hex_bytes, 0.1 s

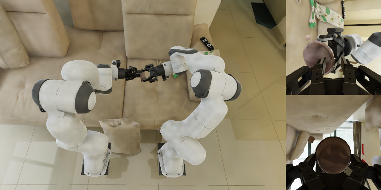R 16 968 671, -95 24 -19, 20 0 -98, 72. L -9 934 661, 94 29 20, 29 -96 6, 33. Camera 1194, 2 88 47, 100 -2 0

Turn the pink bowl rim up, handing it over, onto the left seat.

8008008008008008009EC8007FE8148008008009E4
